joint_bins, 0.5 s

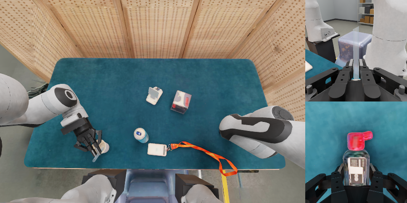R joints -16 8 -8 -159 4 167 29, 343 -408 26, 0 0 -100, -98 20 0, 44. L joints 1 13 19 -146 -18 88 132, 178 247 131, -76 -56 -34, -60 80 0, 10. Camera 196 -7 761, 36 4 -93, 9 -100 -1

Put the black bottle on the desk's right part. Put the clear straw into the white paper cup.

128 128 128 128 128 128 128 13 128 128 128 128 128 128 128 1
